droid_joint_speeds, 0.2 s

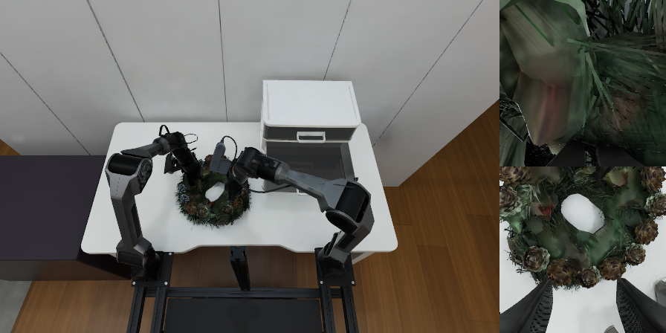R joints 56 96 -79 -6 59 -14, 221 15 224, 22 23 -95, 95 -27 15, 47. L joints -13 120 -72 -21 56 -100, 318 152 51, -22 -33 -92, 96 10 -27, 1. Camera -184 -22 1040, 49 -2 -87, -2 -100 1

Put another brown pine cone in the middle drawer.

[0.27, 0.24, -0.27, 0.05, -0.03, 0.37, 0.52, 0.00, -0.01, 0.01, 0.00, 0.00, 0.00, 0.97]
